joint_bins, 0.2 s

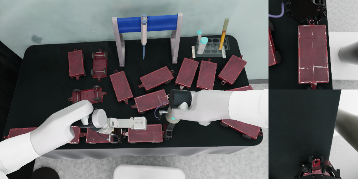R joints 96 26 -128 -94 -117 -39 -40, 302 -65 38, -28 16 -95, -96 -5 27, 18. L joints -48 57 72 -119 -12 54 -50, 291 117 56, 2 -31 -95, -100 -5 0, 18. Camera 142 2 886, 39 8 -92, 5 -100 -7

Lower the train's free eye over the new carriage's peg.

128 128 128 128 128 128 128 0 128 128 128 128 128 128 128 0
